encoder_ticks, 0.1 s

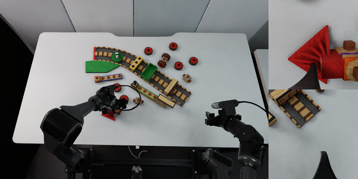R joints -26 48 -25 26 45 -52, 198 -314 170, 56 10 -82, 17 -99 -1, 53. L joints -33 101 -45 5 33 -51, 243 147 46, 0 -1 -100, 28 -96 1, 72. Camera -5 37 954, 37 1 -93, 2 -100 0
1753,2591,1769,2345,2564,1461,53,1677,3199,1535,2108,2422,1467,72

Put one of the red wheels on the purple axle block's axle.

1753,2591,1768,2345,2564,1461,53,1680,3205,1539,2109,2412,1464,69
